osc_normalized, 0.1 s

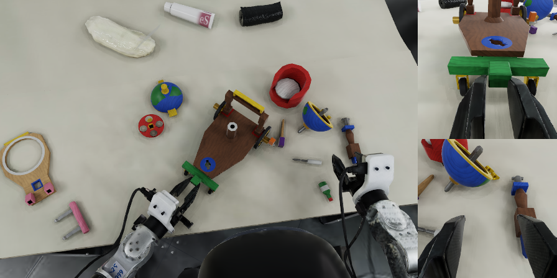R 264 -275 54, 91 0 -42, -1 -100 -3, 47. L 252 64 35, 70 -70 -11, -71 -71 2, 18. Camera 94 49 686, 37 -5 -93, -13 -99 0

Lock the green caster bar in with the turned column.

[-0.014, -0.038, -0.026, -0.002, -0.010, -0.006, -0.15, 0.000, 0.000, 0.000, 0.000, 0.000, 0.000, 1.00]
